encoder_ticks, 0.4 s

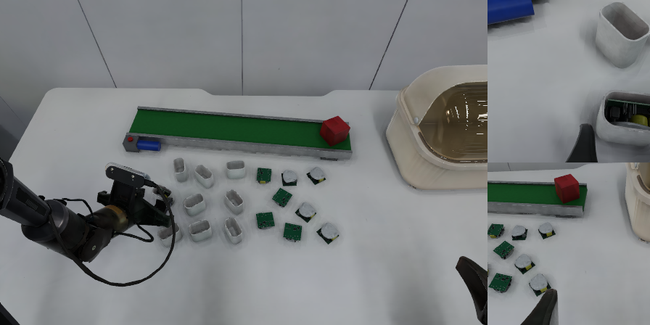R joints 3 -1 -29 1 63 1, 108 -299 279, 85 10 -51, 7 -99 -7, 99. L joints -5 108 -20 19 -43 -3, 330 231 58, 70 -27 -66, -35 -94 1, 63. Camera -13 33 677, 58 0 -82, -1 -100 0
2080,2035,1716,2063,2766,2059,99,1991,3273,1821,2259,1556,2013,63

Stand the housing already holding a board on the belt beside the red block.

2080,2035,1716,2063,2766,2059,99,1969,3368,1763,2222,1514,2034,62
